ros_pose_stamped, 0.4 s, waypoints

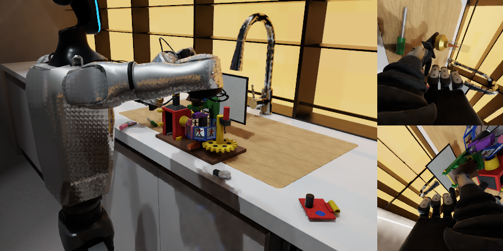R 335 -13 212, 69 0 -73, -52 -70 -49, 24, tips -6 -76 142, -4 -116 143, 3 -82 91, 19 -84 92, 32 -91 85. L 377 248 79, 58 37 -73, 56 -83 3, 14, tips -1 88 136, -1 117 138, 6 89 85, 19 95 85, 32 100 78. Camera -221 -670 378, 60 73 -33, 77 -64 0
right_pose: {position: {x: 0.3354, y: -0.0126, z: 0.2116}, orientation: {x: -0.857, y: 0.358, z: -0.342, w: 0.143}}
right_gripper: {position: 0.0245}
right_thumb: {thumb_x: -0.0057, thumb_y: -0.0759, thumb_z: 0.1416}
right_index: {index_x: -0.0045, index_y: -0.1157, index_z: 0.1427}
right_middle: {middle_x: 0.0034, middle_y: -0.0822, middle_z: 0.0910}
right_ring: {ring_x: 0.0187, ring_y: -0.0841, ring_z: 0.0919}
right_little: {little_x: 0.0320, little_y: -0.0910, little_z: 0.0845}
left_pose: {position: {x: 0.3772, y: 0.2482, z: 0.0787}, orientation: {x: -0.887, y: -0.275, z: -0.358, w: 0.096}}
left_gripper: {position: 0.0136}
left_thumb: {thumb_x: -0.0012, thumb_y: 0.0882, thumb_z: 0.1356}
left_index: {index_x: -0.0006, index_y: 0.1172, index_z: 0.1376}
left_middle: {middle_x: 0.0058, middle_y: 0.0887, middle_z: 0.0851}
left_ring: {ring_x: 0.0189, ring_y: 0.0952, ring_z: 0.0845}
left_little: {little_x: 0.0323, little_y: 0.1000, little_z: 0.0783}

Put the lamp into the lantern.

right_pose: {position: {x: 0.3355, y: -0.0128, z: 0.2114}, orientation: {x: -0.857, y: 0.358, z: -0.342, w: 0.143}}
right_gripper: {position: 0.0268}
right_thumb: {thumb_x: -0.0056, thumb_y: -0.0762, thumb_z: 0.1415}
right_index: {index_x: -0.0044, index_y: -0.1153, index_z: 0.1426}
left_pose: {position: {x: 0.3305, y: 0.2449, z: 0.0723}, orientation: {x: -0.931, y: -0.063, z: -0.360, w: -0.001}}
left_gripper: {position: 0.0000}
left_middle: {middle_x: 0.0059, middle_y: 0.0887, middle_z: 0.0852}
left_ring: {ring_x: 0.0189, ring_y: 0.0952, ring_z: 0.0844}
